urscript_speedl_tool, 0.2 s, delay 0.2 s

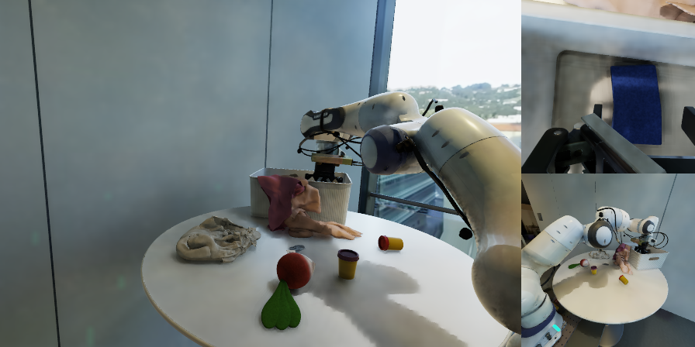R 241 256 1033, -7 99 -11, -99 -5 12, 73. Camera 331, 1 15 99, 100 -4 0

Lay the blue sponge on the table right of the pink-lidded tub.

speedl(in_tool([0.017, 0.006, 0.063, 0.04, 0.13, -0.04]), a=5)
rq_move(44)
